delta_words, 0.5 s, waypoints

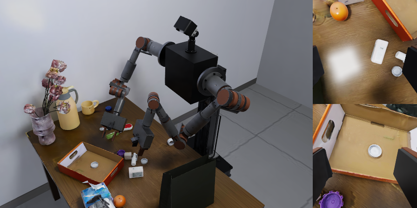R -296 1124 1279, -32 70 -63, -94 -16 30, 56. L -101 1037 1084, -31 94 -15, -41 1 91, 72. Base. Head 0 50. Camera 1307, 0 56 83, 100 0 0

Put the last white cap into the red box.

R right 126 down 54 away 45 tipaway 1 ccw 14 tipleft 1 close 1 L right 0 B500500500
